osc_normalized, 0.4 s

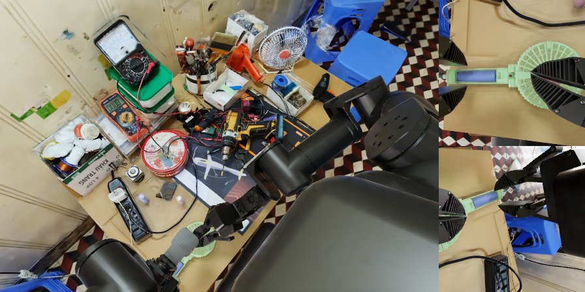R 238 34 77, 30 76 -57, 93 -37 -1, 0. L 243 148 63, 0 1 -100, -100 3 0, 26. Camera 160 28 856, 24 -31 -92, -80 -60 0

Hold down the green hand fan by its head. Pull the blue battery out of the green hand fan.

[0.008, -0.008, -0.051, -0.008, -0.010, 0.017, 1.00, -0.007, -0.001, -0.057, 0.002, 0.000, 0.017, 0.47]
